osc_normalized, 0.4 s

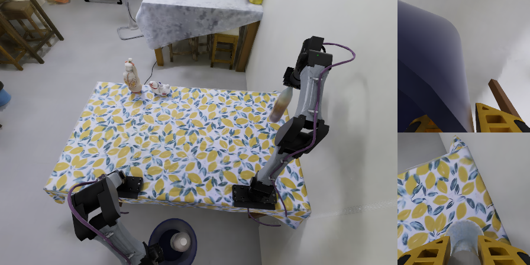R 421 -431 297, 49 -24 -84, -37 -93 5, 19. L -270 121 -54, -3 9 -100, -45 89 10, 11. Camera -191 -48 842, 51 2 -86, 7 -100 2

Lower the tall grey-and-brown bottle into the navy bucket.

[-0.224, 0.283, 0.011, -0.005, 0.084, 0.376, 1.00, 0.000, 0.000, 0.000, 0.000, 0.000, 0.000, 1.00]
